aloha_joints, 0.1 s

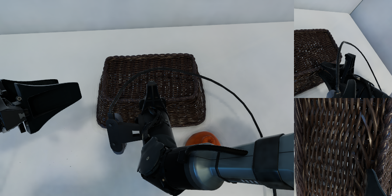R joints 72 110 -54 -86 51 44, 282 12 109, 83 9 -55, 55 4 83, 25. L joints -6 41 -40 -61 54 30, 183 132 332, 53 -77 -35, -49 -62 61, 75. Camera 3 4 611, 51 3 -86, -1 -100 -4
[-0.113, 0.712, -0.691, -1.068, 0.943, 0.527, 0.75, 1.251, 1.924, -0.946, -1.503, 0.887, 0.769, 0.25]

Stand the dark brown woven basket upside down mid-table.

[0.027, 0.712, -0.638, -1.154, 0.986, 0.687, 0.76, 1.274, 1.900, -0.930, -1.460, 0.921, 0.740, 0.26]
